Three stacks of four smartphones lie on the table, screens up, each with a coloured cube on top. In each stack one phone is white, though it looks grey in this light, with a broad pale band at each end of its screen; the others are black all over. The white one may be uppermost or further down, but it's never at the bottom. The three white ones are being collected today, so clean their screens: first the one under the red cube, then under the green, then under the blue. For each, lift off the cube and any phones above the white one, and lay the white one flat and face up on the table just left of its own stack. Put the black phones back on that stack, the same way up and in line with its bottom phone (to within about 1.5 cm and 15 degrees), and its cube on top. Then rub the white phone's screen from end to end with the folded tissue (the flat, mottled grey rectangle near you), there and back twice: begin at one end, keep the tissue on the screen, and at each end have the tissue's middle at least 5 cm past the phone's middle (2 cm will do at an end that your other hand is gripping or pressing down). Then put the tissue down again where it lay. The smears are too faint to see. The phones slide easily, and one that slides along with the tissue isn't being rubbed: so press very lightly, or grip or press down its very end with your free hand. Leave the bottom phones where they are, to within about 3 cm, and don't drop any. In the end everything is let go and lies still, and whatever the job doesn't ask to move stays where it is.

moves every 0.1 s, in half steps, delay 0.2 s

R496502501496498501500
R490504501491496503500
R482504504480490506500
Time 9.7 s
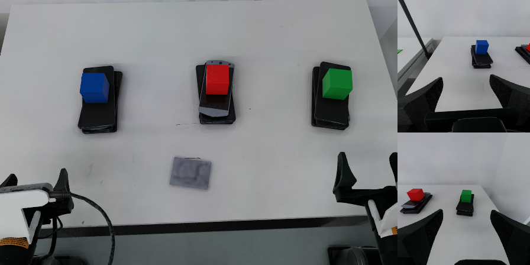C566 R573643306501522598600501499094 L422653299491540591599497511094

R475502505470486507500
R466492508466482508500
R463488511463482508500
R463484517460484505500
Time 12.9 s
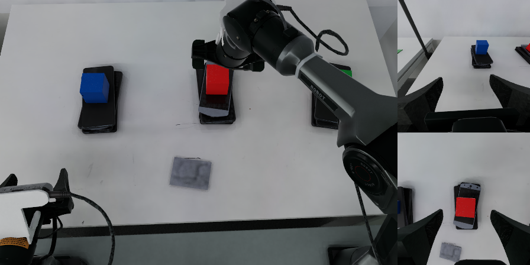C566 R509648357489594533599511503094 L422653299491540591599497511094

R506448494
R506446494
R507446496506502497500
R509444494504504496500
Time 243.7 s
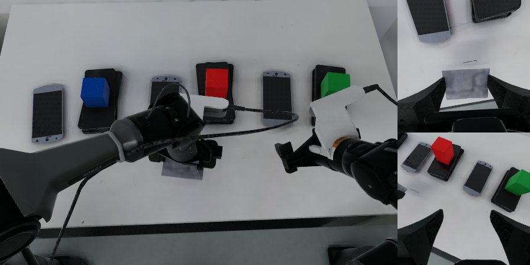C566 R546653317478583552592499539093 L489666310499600507599502489082

R436502507504482493500 L426464528501494499500
R424494514507480496500 L419478529501494499500
R443492514506486497500 L442484518
R441488514507486499500 L445486518501498499500
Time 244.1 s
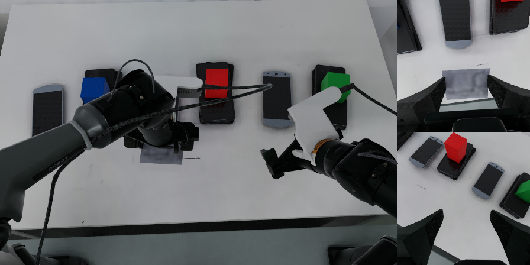C566 R538654316476584550587496549093 L477658316499600507600501495082

R433486515507486499500 L438486522501496499500
R421482516510484499500 L425486526
R443484514508488500500 L446486522
R442482512510490501500 L446486522503498497500
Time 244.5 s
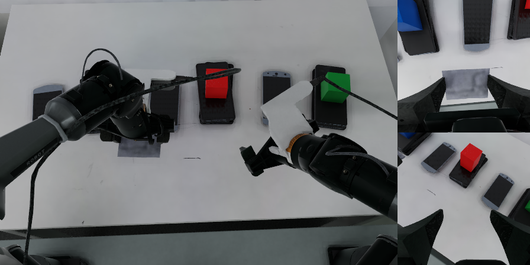C566 R527653318473583550583494555093 L466658319498600506600502499082

R435482514510488501500 L440488525503496497500
R421478514510486501500 L428488532503494497500
R442480512508490503500 L449488525
R442480510508490503500 L448486527504496499500
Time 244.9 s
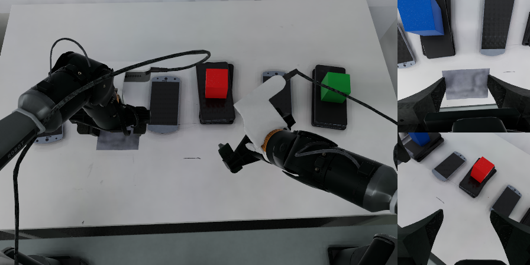C566 R516652320470581550579492560093 L455658323498600505600502502082

R435480508510490504500 L440488528
R422476509510488504500 L429488533504494499500
R442476507510492504500 L448488527
R442476507508492506500 L449488528
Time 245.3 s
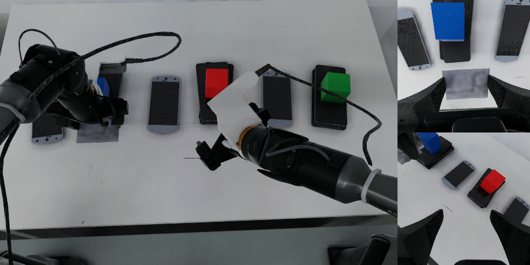C566 R505651321466579551576491564093 L444658327498600505600502505082

R435476505508490506500 L442490535501496499500
R421472505510490507500 L429490539501496499500
R442474504511492506500 L447490529
R442472501510492507500 L448490527501496499500
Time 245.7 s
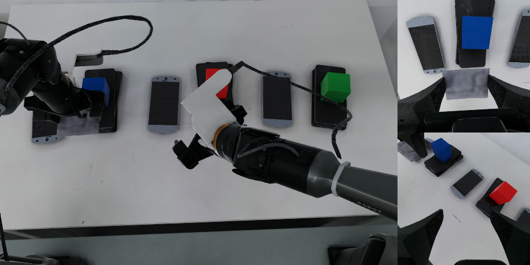C566 R494650322463578551573491568093 L433657331498600506600502509082

R436472501510492507500 L442488529501496499500
R422468501511490509500 L428488535501494499500
R442468501510492507500 L446488525
R441466500511492509500 L450496524501496499500
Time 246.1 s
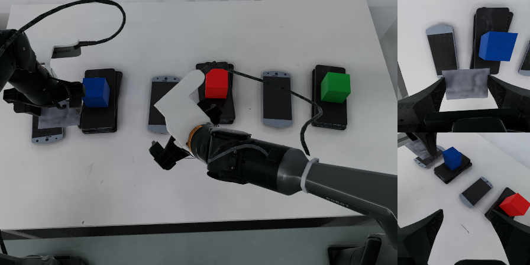C566 R483650322459576551570491571093 L423658336498600506599502512082

R434466498510492510500 L448502527501496499500
R421464497511490511500 L440506531501494499500
R417462492513490513500 L457500525
R414460492513490513500 L480492517
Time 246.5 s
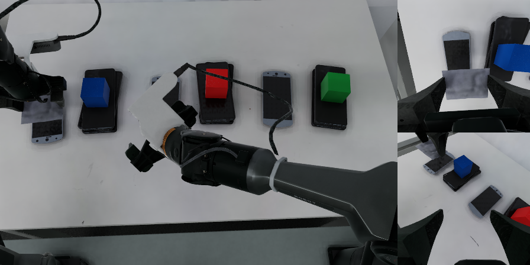C566 R471651321455574550567491573093 L413659339498600505599502515082

R415458491511490514500 L497486514
R415458491511490514500 L501482513507502499500
R415456488513490516500 L504482513507502499500
R418452488511492517500 L506484511504502499500
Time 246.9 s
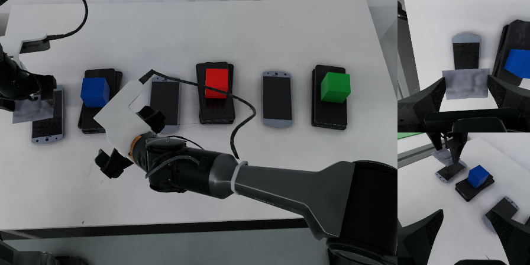C566 R458653319451572549564492576093 L408661340498600504598502517082

R417450487511492517500 L504486510
R415448485513492518500 L503490506
R417446487513492518500 L501494499
R418444488511492520500 L501496496
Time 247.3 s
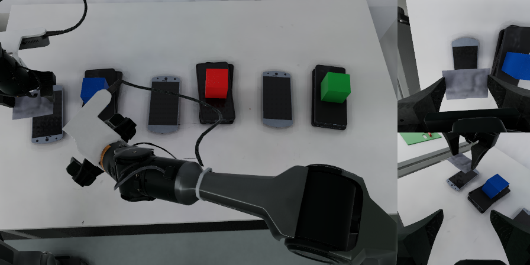C566 R442656316445568548560493580093 L408660342498600506599501517082

R417440490513492521500 L500498497
R419438490511492523500
R417436490513494524500
R417432492511494526500
